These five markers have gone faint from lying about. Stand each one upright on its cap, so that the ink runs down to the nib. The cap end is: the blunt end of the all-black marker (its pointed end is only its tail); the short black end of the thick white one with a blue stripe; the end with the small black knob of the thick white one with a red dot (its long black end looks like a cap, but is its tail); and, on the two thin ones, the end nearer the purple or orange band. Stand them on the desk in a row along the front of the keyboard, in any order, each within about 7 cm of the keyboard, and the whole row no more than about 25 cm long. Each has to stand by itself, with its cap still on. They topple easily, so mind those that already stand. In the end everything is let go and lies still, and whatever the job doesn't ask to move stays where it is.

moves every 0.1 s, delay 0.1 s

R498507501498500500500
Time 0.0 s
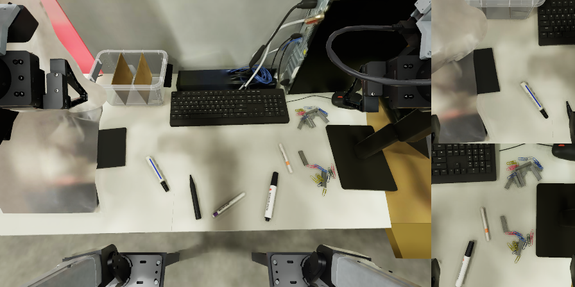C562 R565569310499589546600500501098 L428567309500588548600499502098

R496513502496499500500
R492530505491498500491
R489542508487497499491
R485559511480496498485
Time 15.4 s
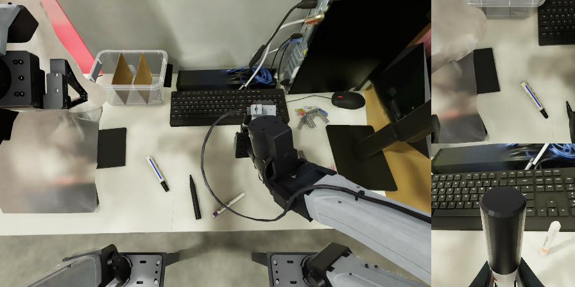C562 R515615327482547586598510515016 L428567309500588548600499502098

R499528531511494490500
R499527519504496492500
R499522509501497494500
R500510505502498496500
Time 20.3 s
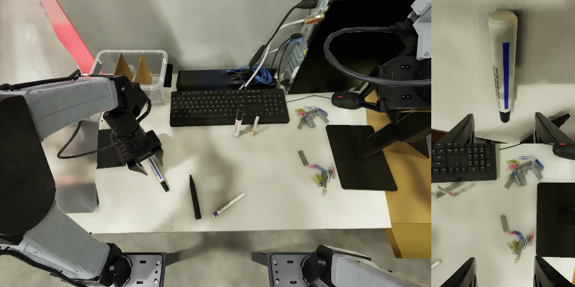C562 R565570310499589545600500502044 L452635302519594471582501557045

hold
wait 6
L499505502
L499511503
L498519502
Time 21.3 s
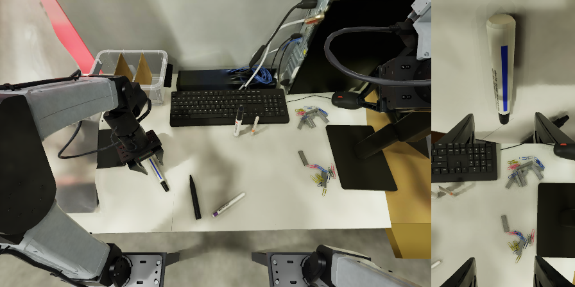C562 R565569310499589546600500502044 L452637303519594471582501557045

L498523500
L498520499
L499516498
L499509499
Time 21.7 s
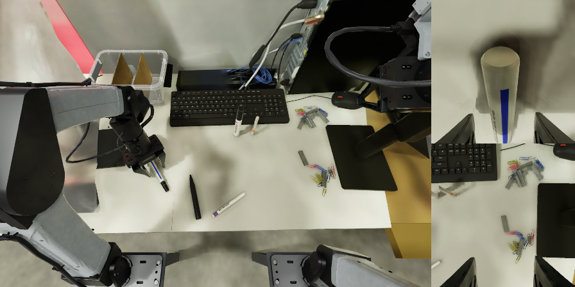C562 R565569310499589546600500502044 L452644303519594471582501557045

L499505499
L499502499500500500495
L499503499500500500495
L499503499500500500490
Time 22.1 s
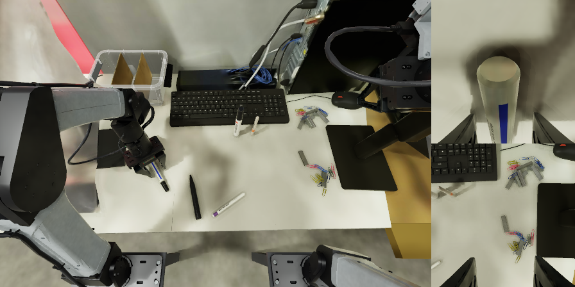C562 R565569310499589546600500502044 L452645303521594471582500558041

L499503498499501501490
L499503498500501501490
L499503499500501501490
L499503498500501501490
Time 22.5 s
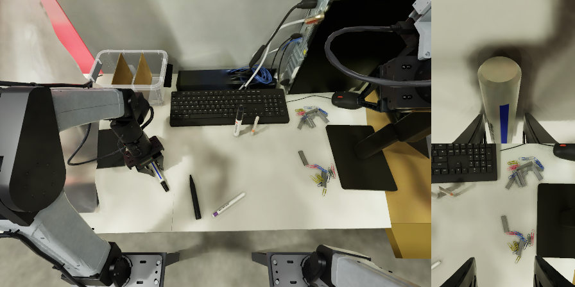C562 R565569310499589546600500502044 L452645303521593471581500558027

L499502499500501501490
L499502499500501501490
L499502499500501501492
L499502499500501501495
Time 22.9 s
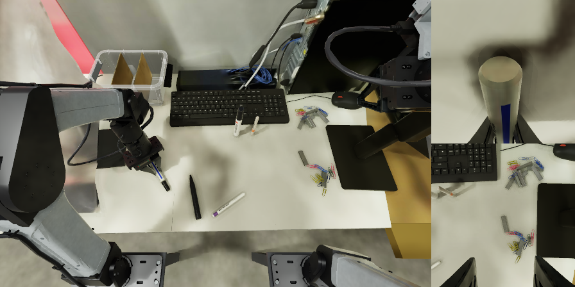C562 R565569310499589546600500502044 L452645303521593471581499558015

L499502499499501501495
L499496499500501501495
L499489499500502501505
L502474502505505505500
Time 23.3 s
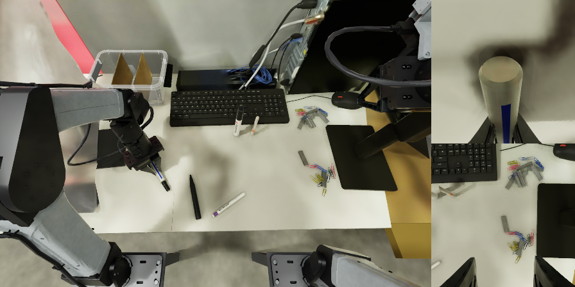C562 R565569310499589546600500502044 L452645303521593471581500558015

L505459505511508508500
L517450517525513513500
L528448526535517516500
L537456528540519517500
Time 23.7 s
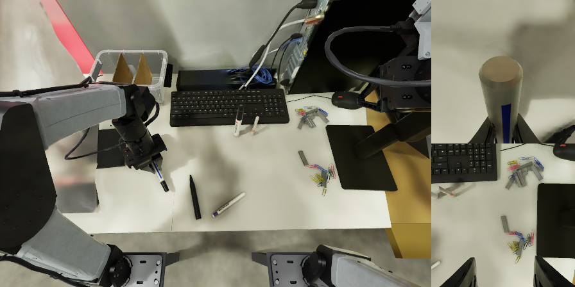C562 R565569310499589546600500502044 L457634305508599486589499546015

L537465524539518518500
L536473521539517517500
L535475522541516516500
L534474523542516513500
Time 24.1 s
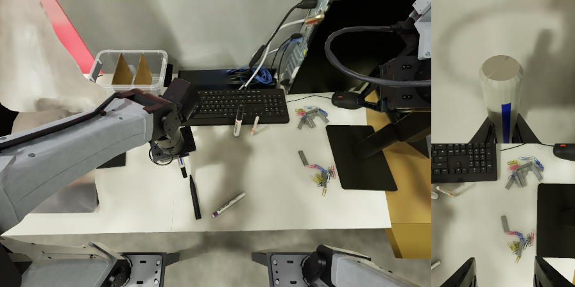C562 R565569310499589546600500502044 L475628313498595530598496521015

L533473523543516511500
L533474524544516509500
L533476523544517509500
L530481526541517509500
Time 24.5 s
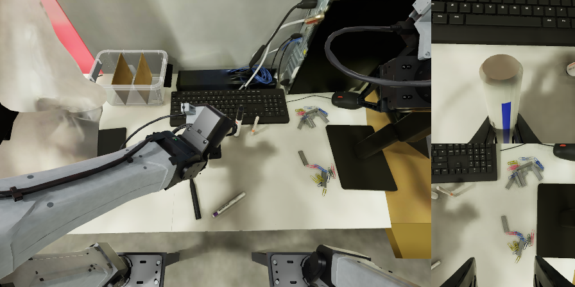C562 R565569310499589546600500502044 L490624322506573568600490502015

L528488529538516509500
L518508530526512512500
L511524528515510515500
L505526518507507513500
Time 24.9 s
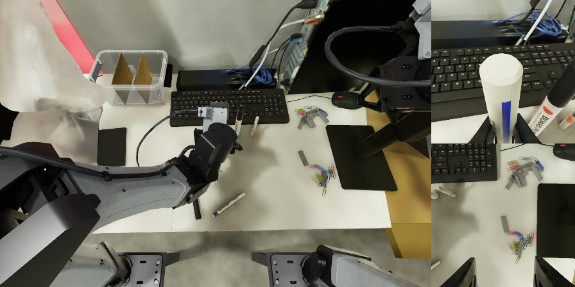C562 R565569310499589546600500502044 L501621334519536591598493482015

L501520511503504509500
L503511504502503505500
L503506503502503502500
L502503502
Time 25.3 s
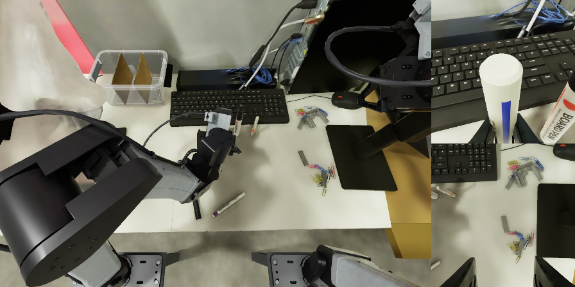C562 R565569310499589546600500502044 L501627337519534592598499480015

L501503500499502502500
L500503500499501503500
L500502500499501503500
L500502500499501503500
L501503500499502502500
L501502500
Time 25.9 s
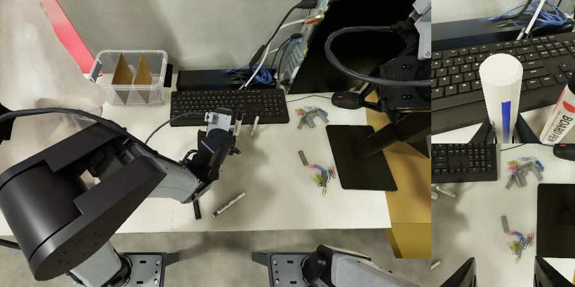C562 R565569310499589546600500502044 L501627337520534592598499480015

L500502500
hold
hold
L499501501499500501518
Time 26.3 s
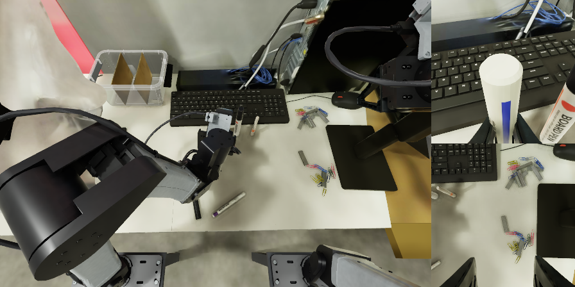C562 R565569310499589546600500502044 L502627337520534592598500479015

L499501500499500501518
L501497501501500499510
L502494502502500498500
L502494502502499498500
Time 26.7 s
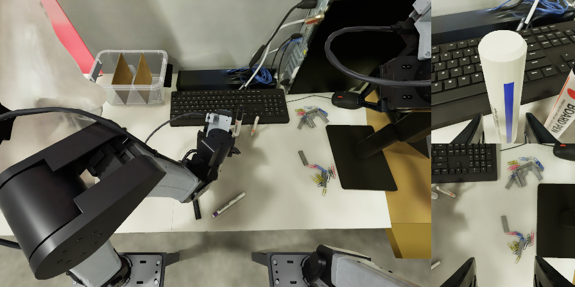C562 R565569310499589546600500502044 L501629337520537591597501478032

L502495501
L500494495
L499493490
L495490474498501500500
L495484460495503500500
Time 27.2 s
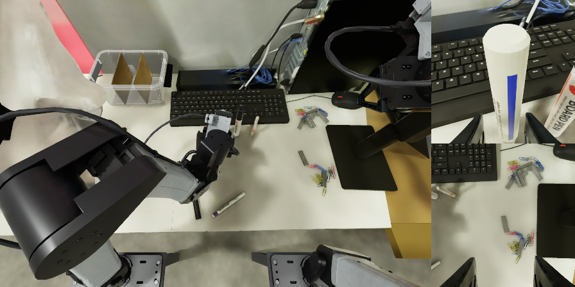C562 R565569310499589546600500502044 L500631334519540590597504477032

L500478450485509501500
L504478448475512503500
L512480449469516504505
L526477455466519502505
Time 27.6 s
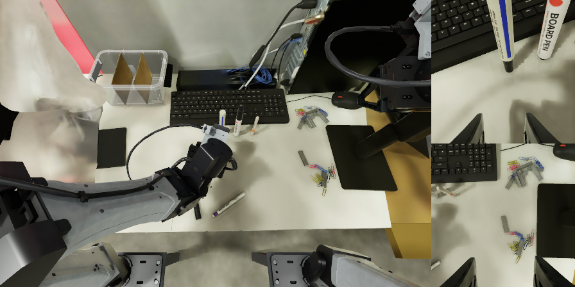C562 R565569310499589546600500502044 L494632317518565574594511467033

L535474460466520503500
L536477459465521506500
L535483457465522511505
L532492455465524516505
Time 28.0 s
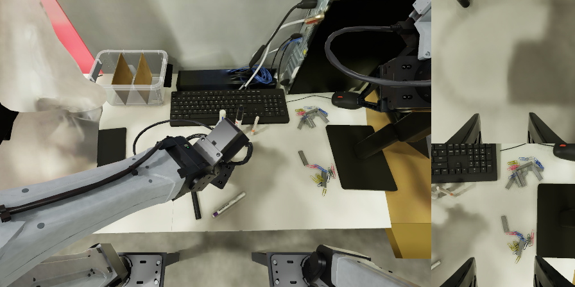C562 R565569310499589546600500502044 L498628299512595528583506445039

L529498456467524519500
L527501459469523521500
L523508468475520519500
L520515475480518517500
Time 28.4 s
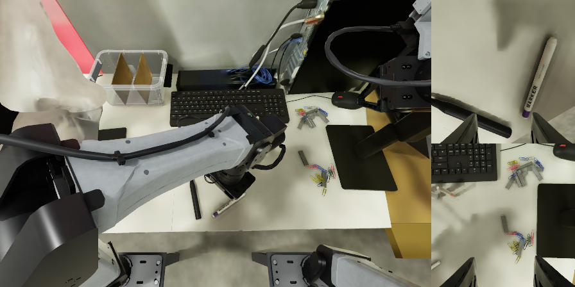C562 R565569310499589546600500502044 L502629286487599493569504428041

L514515486487513511500
L511513493492509506500
L508504497496505501500
L507498498498503499500
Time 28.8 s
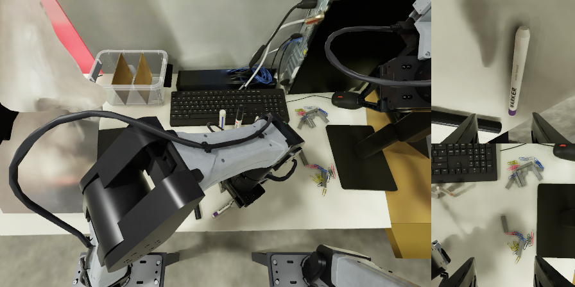C562 R565569310499589546600500502044 L505636281471594480559502419041

L507496498
L506496498
L506496498
L506496498
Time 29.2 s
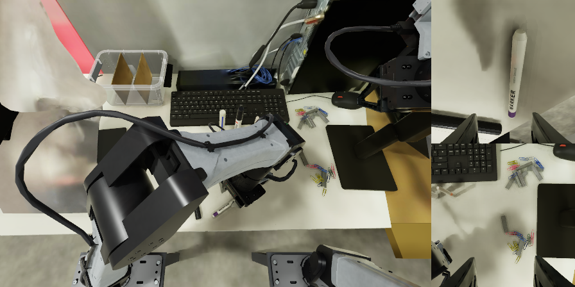C562 R565569310499589546600500502044 L505636281471594480558500419041

L505497498
L502499497
hold
hold
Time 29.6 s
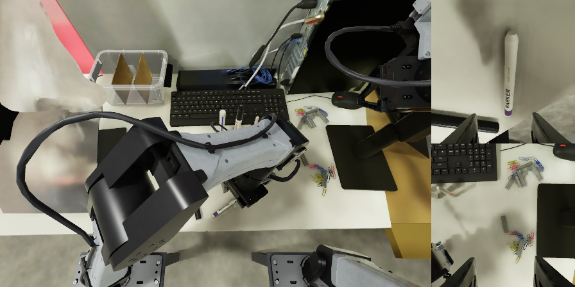C562 R565569310499589546600500502044 L507635281472594480557500418041

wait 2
L501506499
L501512497500501501500
L501521497
L499526496
L494526495
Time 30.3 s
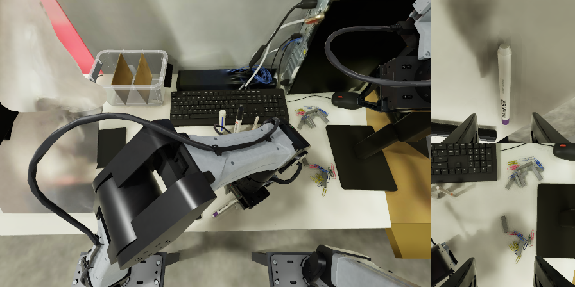C562 R565569310499589546600500502044 L509639281473595481556500417041

L491523495
L492516495
L493511496
L493508496500500502495
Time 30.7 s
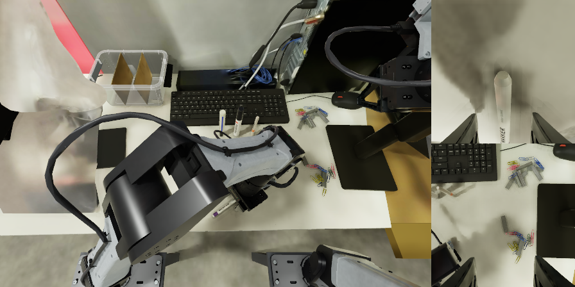C562 R565569310499589546600500502044 L508644281472594481556500417041

L493507496500500502495
L492507496499500502490
L492506497500499502490
L492506497500499502490
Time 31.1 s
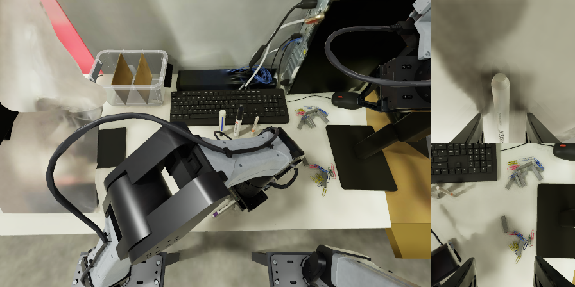C562 R565569310499589546600500502044 L508645280472594481556500417028

L494503498500499501490
L494503498500499502490
L495503499500500502490
L495503499500500501491
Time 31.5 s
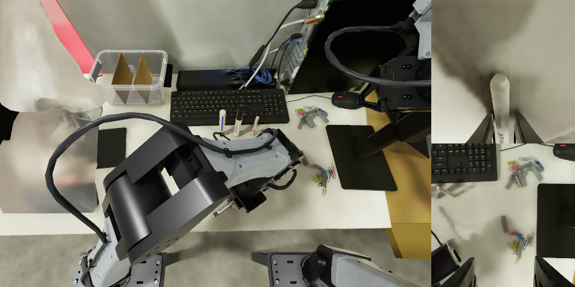C562 R565569310499589546600500502044 L508645280472594480556499417013

L496503499500500501493
L496502499
L496502499
L496503500
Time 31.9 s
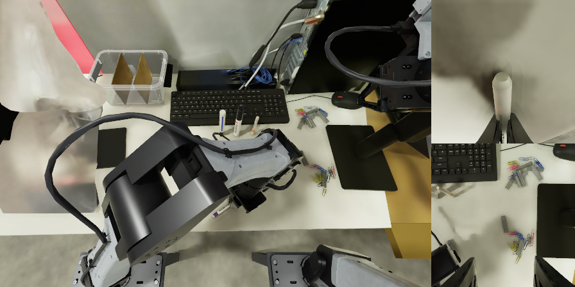C562 R565569310499589546600500502044 L508645279472594480556499417008

L496496500500499501495
L496490500500499501495
L496475503504496495495
L497461507508494490505
L494451520517489480500
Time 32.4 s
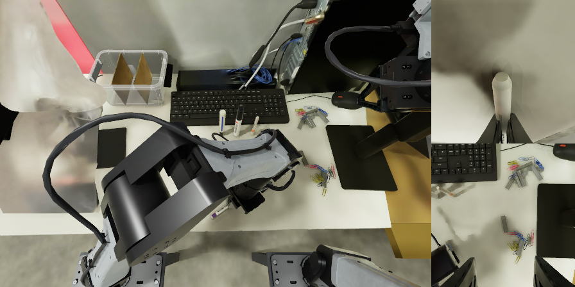C562 R565569310499589546600500502044 L506642278472594480556499417007

L493449534524484471500
L482457544528479469500
L475466547529478471500
L471474546530478475500
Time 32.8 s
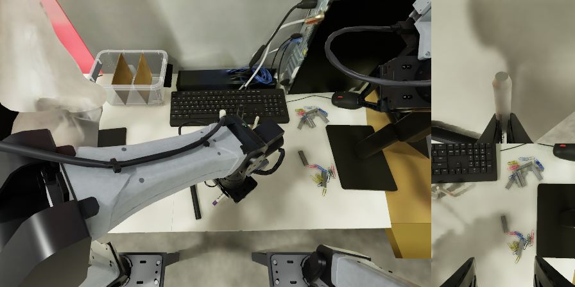C562 R565569310499589546600500502044 L504630291510599507570498428008

L469478546531478477500
L468481547532478479500
L467483547533477480500
L466486547534477482500
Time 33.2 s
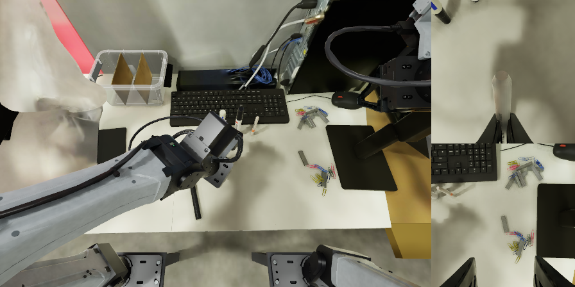C562 R565569310499589546600500502044 L498625307533582547583498444008

L465488547534477484500
L467493550533477488500
L470497552531478490500
L478515546520482496500
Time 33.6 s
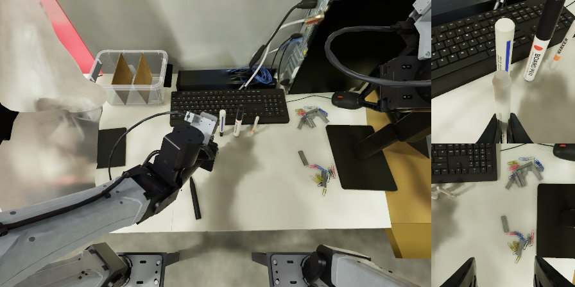C562 R565569310499589546600500502044 L493619323537548580591496460008

L483528538511486501500
L489527524505491503500
L491518516503494503500
L494505512504496501500
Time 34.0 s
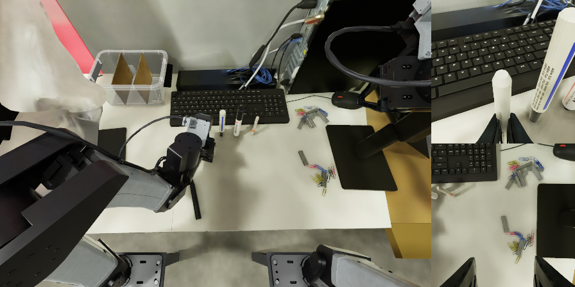C562 R565569310499589546600500502044 L490629332528537588595498470008

L494503510503496501500
L494502509501497501500
L494502508500497502500
L494502507500497502500
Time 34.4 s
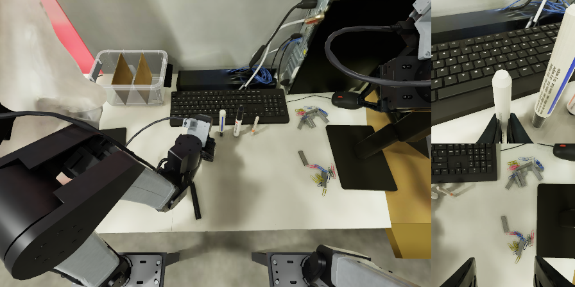C562 R565569310499589546600500502044 L490630333528534590596498471008

L494502507500497502500
L494502507500497502500
L494502507500497502500
L494502506500497502500
L495502503
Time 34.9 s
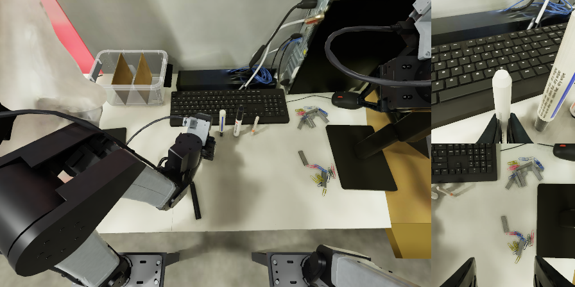C562 R565569310499589546600500502044 L490630335527534590596499472008

L496501502
L497501501
L498501500
L498501500
